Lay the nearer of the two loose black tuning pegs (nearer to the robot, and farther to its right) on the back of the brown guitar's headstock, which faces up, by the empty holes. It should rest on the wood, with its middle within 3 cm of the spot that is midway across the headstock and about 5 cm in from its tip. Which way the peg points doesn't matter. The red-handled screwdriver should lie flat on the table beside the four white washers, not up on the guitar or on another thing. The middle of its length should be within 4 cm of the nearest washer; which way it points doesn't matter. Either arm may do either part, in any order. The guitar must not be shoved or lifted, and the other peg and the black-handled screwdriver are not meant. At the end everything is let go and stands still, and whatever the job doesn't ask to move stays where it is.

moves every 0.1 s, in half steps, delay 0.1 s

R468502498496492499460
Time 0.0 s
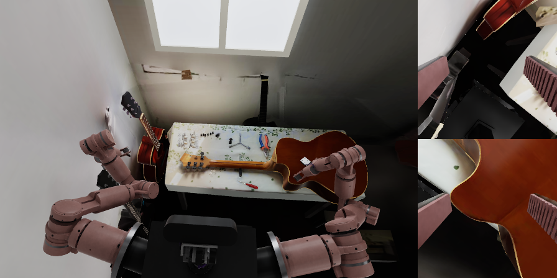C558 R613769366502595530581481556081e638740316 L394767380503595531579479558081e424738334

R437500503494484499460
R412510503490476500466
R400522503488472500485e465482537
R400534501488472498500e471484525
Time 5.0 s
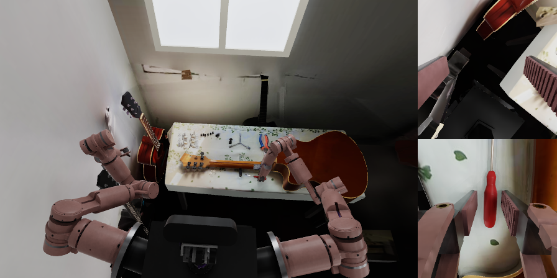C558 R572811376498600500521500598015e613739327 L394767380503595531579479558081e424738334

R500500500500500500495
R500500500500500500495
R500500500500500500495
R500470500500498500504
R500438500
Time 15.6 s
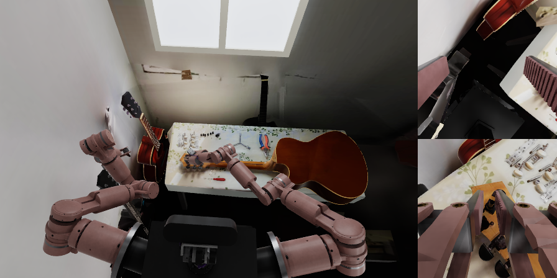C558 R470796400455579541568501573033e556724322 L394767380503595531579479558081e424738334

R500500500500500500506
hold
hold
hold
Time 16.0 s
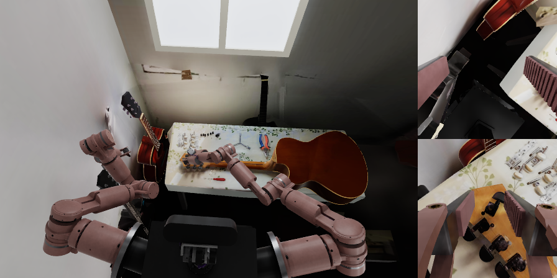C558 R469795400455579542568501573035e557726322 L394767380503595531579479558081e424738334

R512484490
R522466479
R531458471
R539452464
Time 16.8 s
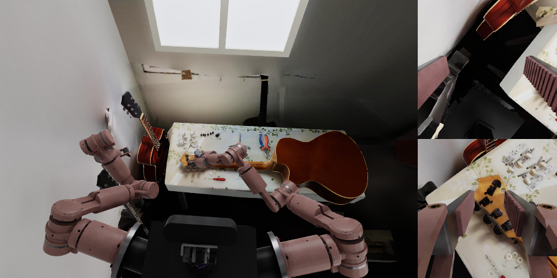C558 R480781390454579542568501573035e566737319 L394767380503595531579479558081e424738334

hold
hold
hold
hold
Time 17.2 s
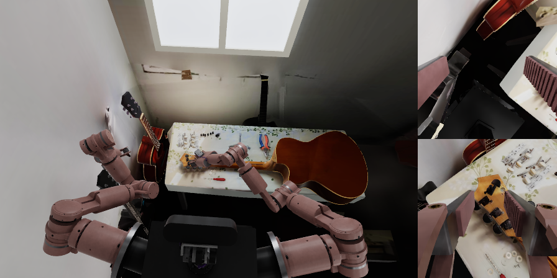C558 R480781390454579542568501573035e567737319 L394767380503595531579479558081e424738334

hold
hold
hold
hold
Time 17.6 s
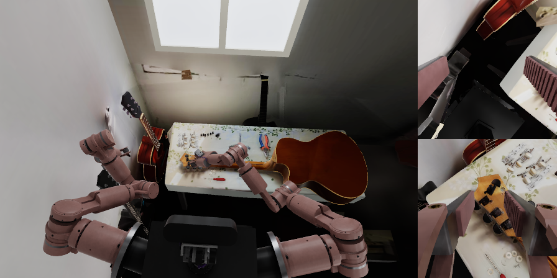C558 R480781390454579542568501573035e567738319 L394767380503595531579479558081e424738334

hold
hold
hold
hold
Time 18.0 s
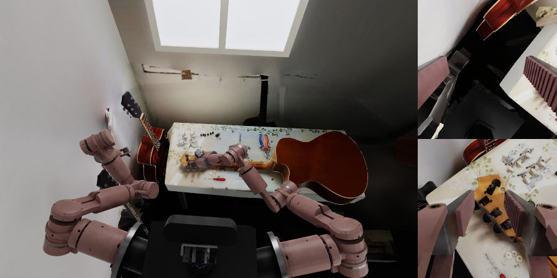C558 R480781390454579542568501573035e567738319 L394767380503595531579479558081e424738334

done
